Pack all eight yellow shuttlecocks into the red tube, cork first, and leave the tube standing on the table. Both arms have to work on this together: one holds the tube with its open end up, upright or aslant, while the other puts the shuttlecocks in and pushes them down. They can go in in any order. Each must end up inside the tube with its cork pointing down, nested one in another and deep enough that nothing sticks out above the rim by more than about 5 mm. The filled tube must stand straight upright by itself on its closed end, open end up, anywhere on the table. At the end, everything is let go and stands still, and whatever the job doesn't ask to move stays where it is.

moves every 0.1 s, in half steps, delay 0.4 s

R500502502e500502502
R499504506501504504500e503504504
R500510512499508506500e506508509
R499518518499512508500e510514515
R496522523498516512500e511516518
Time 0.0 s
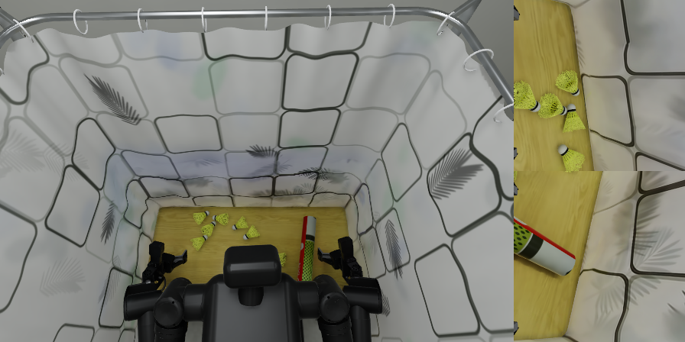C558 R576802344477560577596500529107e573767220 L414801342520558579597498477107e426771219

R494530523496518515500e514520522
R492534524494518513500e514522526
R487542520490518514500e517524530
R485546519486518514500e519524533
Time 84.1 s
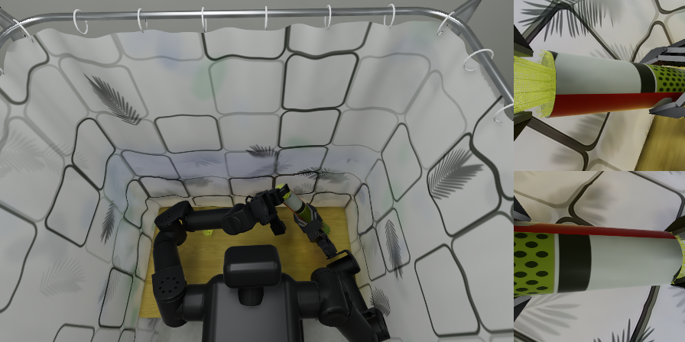C558 R549801386450494587577451541066e593784259 L526764390540557572418558500063e422756342

hold
hold
L484478499
L465458499
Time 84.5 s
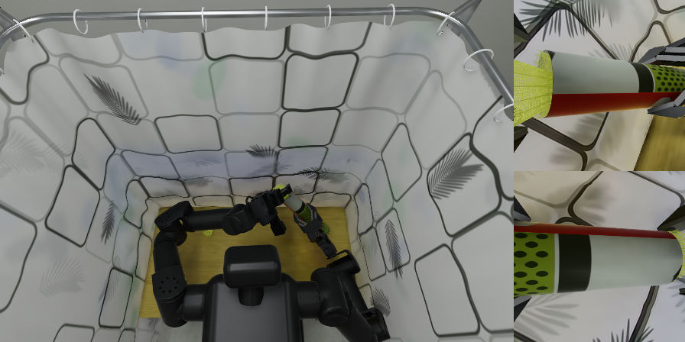C558 R549801386450494587577451541066e593784259 L526764390540557572418558500080e422756342

L470462505
L488482504
hold
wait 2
L478514503491492491500
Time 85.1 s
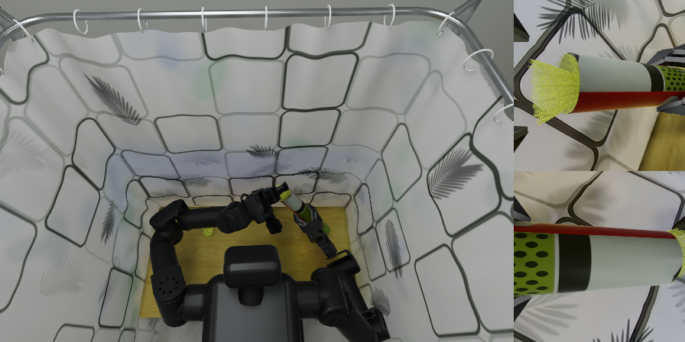C558 R549801386450494587577451541066e593784259 L522759390540557572419558500080e418755342

L458530505481482483500
L448542506476476479500
L450544502477476481500
L448544502477476481500
L445546501475476482500
L443546501475476482500
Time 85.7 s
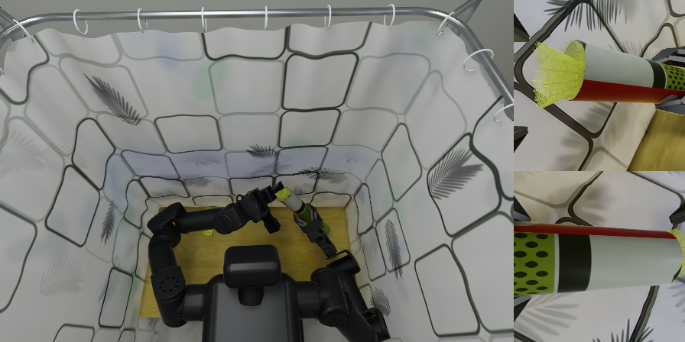C558 R549801386450494587577451541066e593784259 L517762391539560570424564489080e416758339

L443546501477476483500
L443546501477474483500
L443546501477474483500
L443548501477474483500
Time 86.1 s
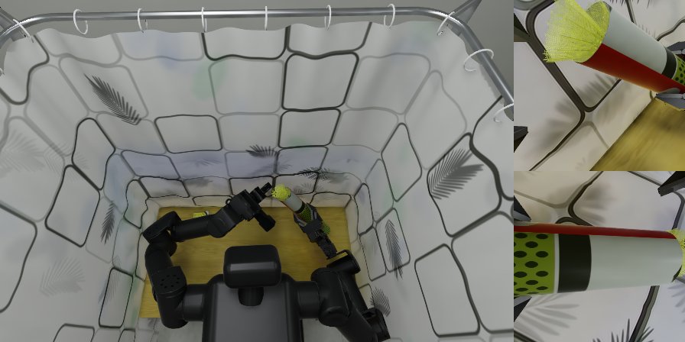C558 R549801386450494587577451541066e593784259 L506771391536566566436569465080e411765332

L441548499477474485500
L464530500487484492500
L464530500487484492500
L451540500482478489500
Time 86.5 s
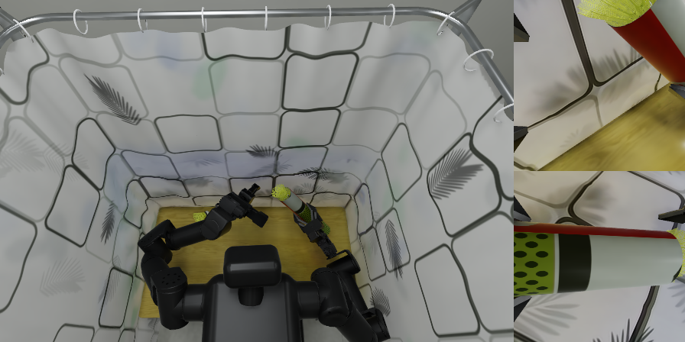C558 R549801386450494587577451541066e593784259 L495780391533573560453568444080e406770325

L460532500487482492500
L462530500487482492500
L451538500482478489500
L458534501487482492500
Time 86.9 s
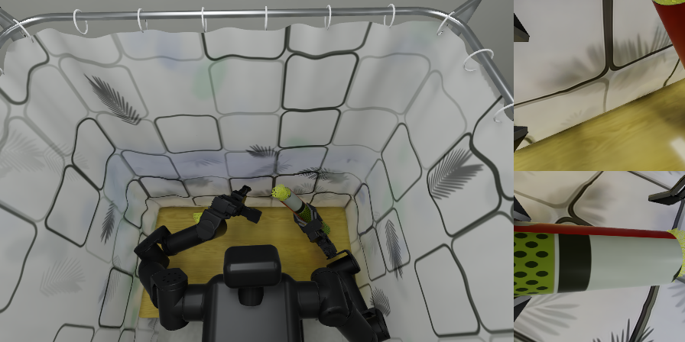C558 R549801386450494587577451541066e593784259 L488786391531577556464564432080e404773321

L456534501487482494500
L447542500482478491500
L454536503487480494500
L454536501487480494500
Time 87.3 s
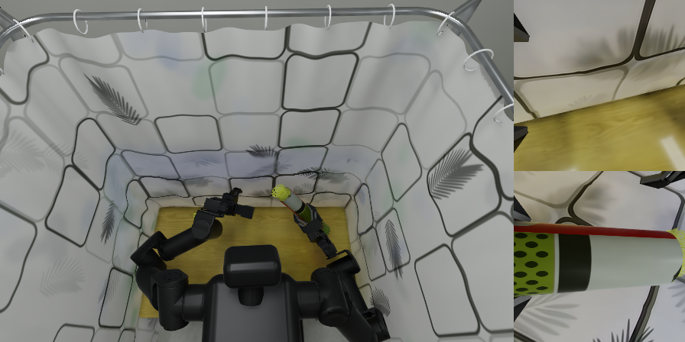C558 R549801386450494587577451541066e593784259 L479793390529581551479558421080e401775316

L447542500485476492500
L452538502487480494500
L451538500487480496500
L443542501485476494500
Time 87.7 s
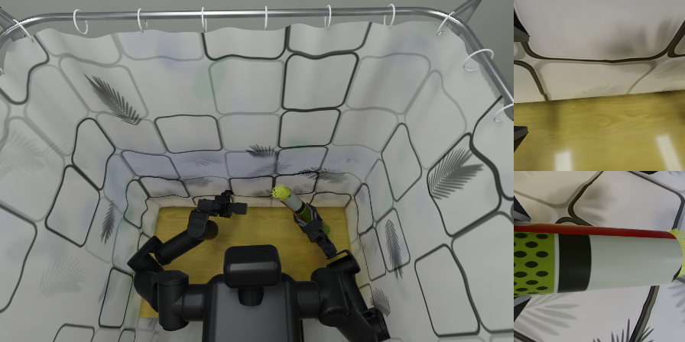C558 R549801386450494587577451541066e593784259 L470801390527585546494549413080e399777311

L449538500487478494500
L449538500489478496500
L443544499487476494500
L447542500487478496500
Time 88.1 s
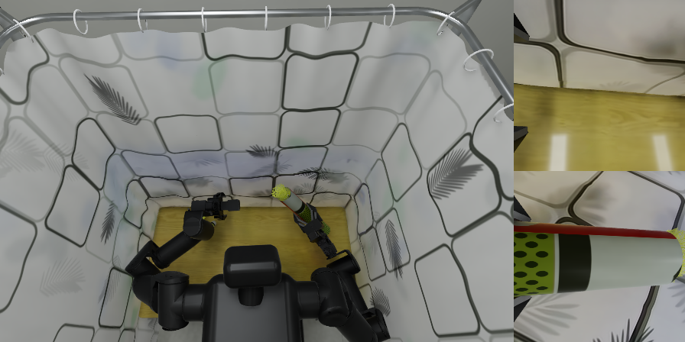C558 R549801386450494587577451541066e593784259 L461808390525588541509540409080e397778307

L445540501489478496500
L441544501489476494500
L445542501489476496500
L445542501489476496500
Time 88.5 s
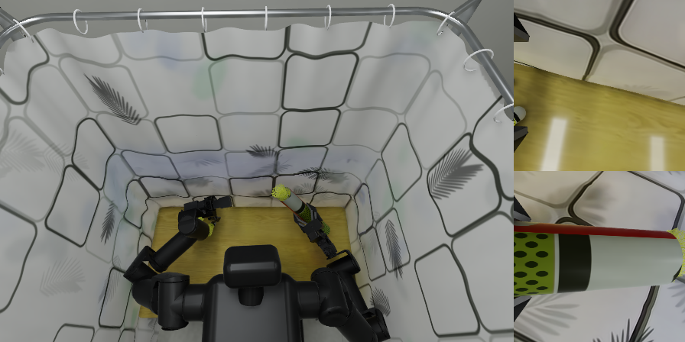C558 R549801386450494587577451541066e593784259 L451816390523590537524531408080e397780303

L447542500489476496500
L445542501489476496500
L468526501495486497500
L472520500498488498500
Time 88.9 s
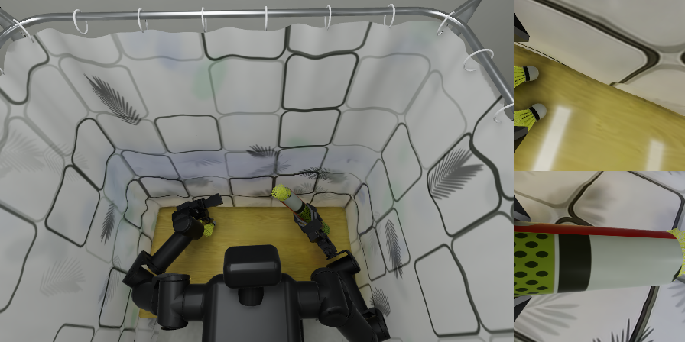C558 R549801386450494587577451541066e593784259 L442823390521592534537525411080e396781300

L474520500496488499500
L472522500496488499500
L476518500498490498500
L482516499498492498500
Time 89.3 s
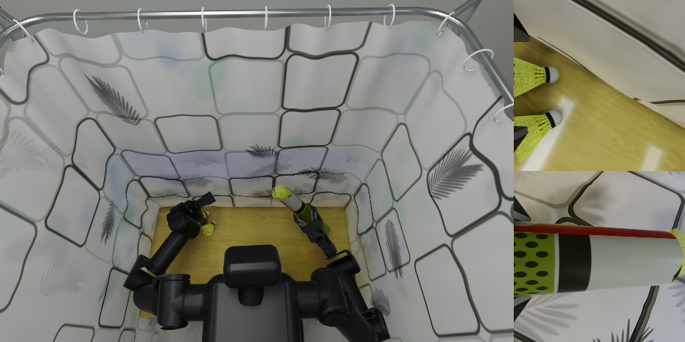C558 R549801386450494587577451541066e593784259 L432830390519593531550518416080e397783298

L486512500498494498500
L488510500498494500500
L488508500
L490510500498496500500
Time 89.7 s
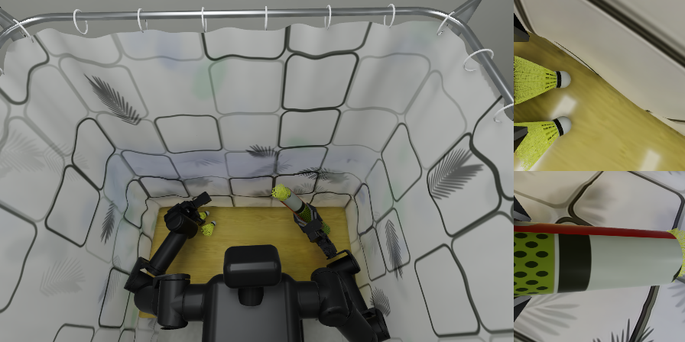C558 R549801386450494587577451541066e593784259 L428833390518593531556516419080e398783297

L490510500498496498500
L490508502498494498500
L490506502
L494504501
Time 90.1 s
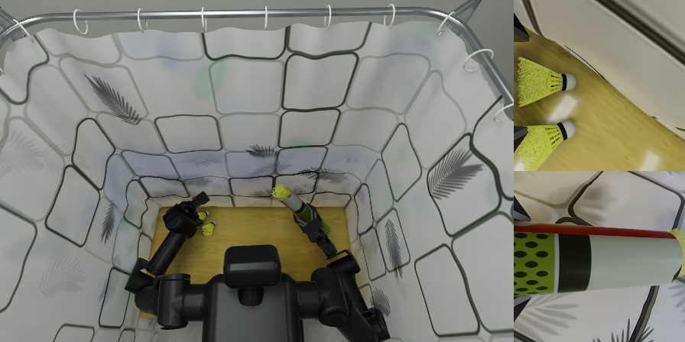C558 R549801386450494587577451541066e593784259 L426835390517594530559514420080e398784297

hold
hold
hold
hold
